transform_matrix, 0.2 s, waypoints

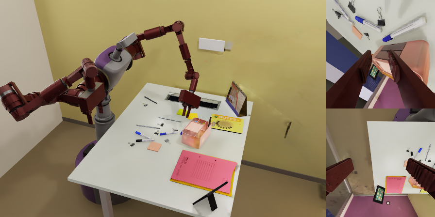R 182 -473 417, 0 1 -100, -1 100 1, 92. L 502 103 116, -1 -73 -68, 62 53 -58, 28. Camera 918 -1470 1279, -29 77 -56, 94 35 0
right matrix: -1.000 -0.009 0.001 0.182 -0.009 1.000 0.007 -0.473 -0.001 0.007 -1.000 0.417; gripper: 0.092
left matrix: -0.787 0.617 -0.010 0.502 0.426 0.531 -0.732 0.103 -0.446 -0.580 -0.681 0.116; gripper: 0.028

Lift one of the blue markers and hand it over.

right matrix: -1.000 -0.009 0.002 0.182 -0.009 1.000 0.007 -0.473 -0.002 0.007 -1.000 0.417
left matrix: -0.539 0.841 -0.041 0.500 0.643 0.379 -0.666 0.119 -0.544 -0.385 -0.745 0.098
